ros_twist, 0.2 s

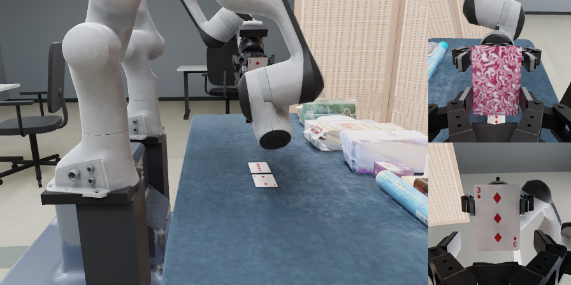R 400 -54 285, -1 92 40, -100 -1 0, 85. L 399 -4 272, 1 -89 -45, -100 -1 0, 53. Camera 265 -1096 366, 0 96 -28, 100 -1 -1

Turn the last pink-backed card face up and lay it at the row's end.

right_twist: {linear: {x: 0.002, y: 0.016, z: 0.009}, angular: {x: 0.06, y: 0.00, z: 0.04}}
right_gripper: {position: 0.085}
left_twist: {linear: {x: 0.003, y: -0.027, z: -0.008}, angular: {x: -0.08, y: -0.01, z: 0.01}}
left_gripper: {position: 0.013}
